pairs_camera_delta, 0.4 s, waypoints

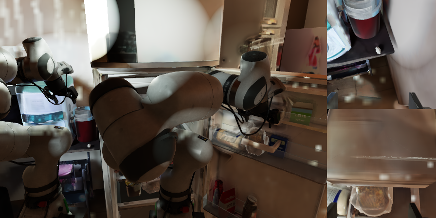R 394 60 863, 36 62 69, 76 23 -60, 89. L -494 -29 1060, 3 68 74, 100 0 -5, 89. Camera 812, 0 -95 -30

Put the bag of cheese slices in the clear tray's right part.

R: position x=-17 y=+24 z=+3 rotation rx=+2.4 ry=-3.8 rz=-3.6
